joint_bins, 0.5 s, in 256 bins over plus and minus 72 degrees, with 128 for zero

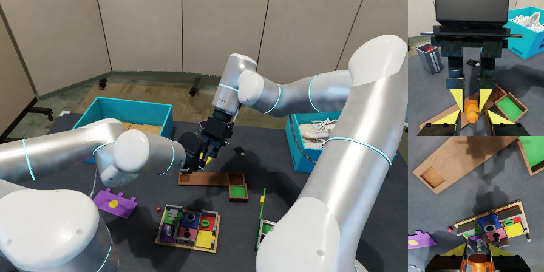R joints -135 41 -5 89 -20 15 140, 707 19 182, -49 29 -82, -51 -86 1, 21. L joints 86 73 12 128 124 47 -127, 675 38 208, 64 -38 -66, -51 -86 0, 27. Camera 15 -3 911, 75 3 -66, 7 -100 4

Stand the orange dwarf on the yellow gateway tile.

128 128 128 128 128 128 128 33 127 127 129 127 129 128 128 16
